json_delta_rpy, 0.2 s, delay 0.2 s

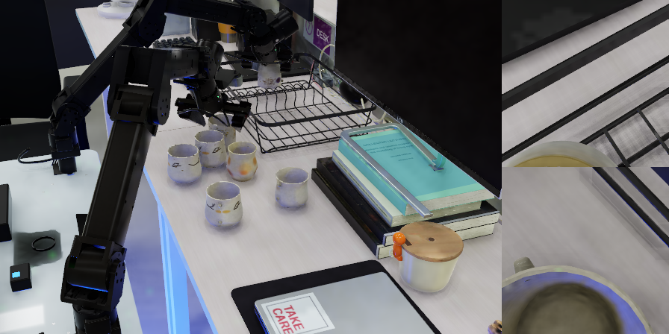R 344 186 61, 37 41 -83, 76 -66 1, 87. L 560 442 78, 36 61 -71, 86 -51 -1, 62. Camera -10 -1026 674, 29 82 -50, 94 -33 0

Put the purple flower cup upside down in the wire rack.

{"right": {"position": {"x": 0.5, "y": 0.2, "z": -1.6}, "rotation": {"roll": -0.1, "pitch": 0.1, "yaw": 0.0}, "grip": 0.95}, "left": {"position": {"x": 0.1, "y": -0.4, "z": -1.3}, "grip": 0.55}}
